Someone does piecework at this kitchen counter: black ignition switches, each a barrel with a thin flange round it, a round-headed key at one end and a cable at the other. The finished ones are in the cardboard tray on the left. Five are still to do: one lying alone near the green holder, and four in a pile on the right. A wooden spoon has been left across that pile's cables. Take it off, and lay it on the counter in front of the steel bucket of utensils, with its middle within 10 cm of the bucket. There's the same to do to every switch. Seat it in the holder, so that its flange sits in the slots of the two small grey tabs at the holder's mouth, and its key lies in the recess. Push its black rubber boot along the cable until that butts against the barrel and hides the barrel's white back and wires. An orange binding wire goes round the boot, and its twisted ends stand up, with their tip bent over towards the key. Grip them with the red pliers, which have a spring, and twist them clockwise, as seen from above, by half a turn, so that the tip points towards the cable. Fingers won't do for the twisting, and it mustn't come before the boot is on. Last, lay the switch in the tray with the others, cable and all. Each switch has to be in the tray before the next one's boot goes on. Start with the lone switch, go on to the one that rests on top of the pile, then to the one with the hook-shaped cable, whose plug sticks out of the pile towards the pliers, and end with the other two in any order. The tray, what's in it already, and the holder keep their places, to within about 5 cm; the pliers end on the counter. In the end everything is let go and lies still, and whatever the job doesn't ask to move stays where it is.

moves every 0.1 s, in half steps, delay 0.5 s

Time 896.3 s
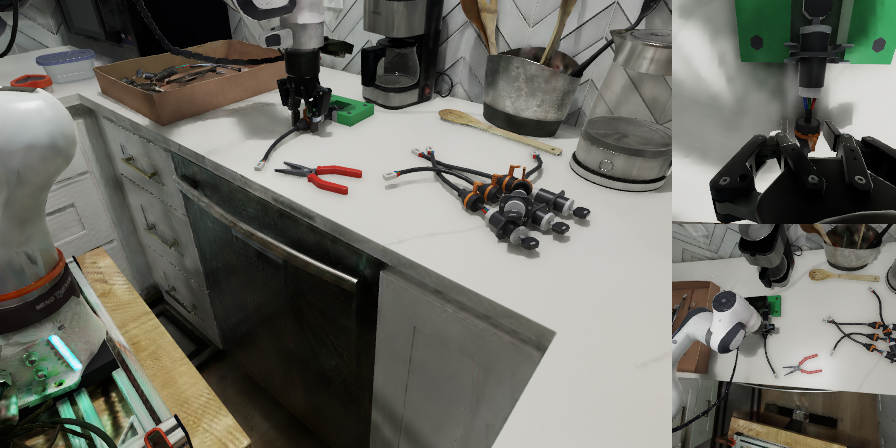C535 R482596485500600498577499437046e382500429

R496496500501498503469
R496498500499498502469
R496498500499498502469
R496500500
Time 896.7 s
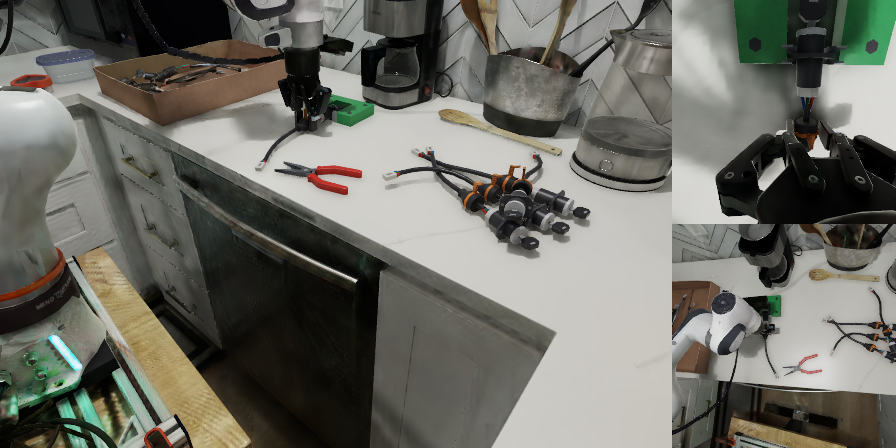C535 R483595485501600500577499436032e381499428

R496500500
R496500500
R496500500
R497510501
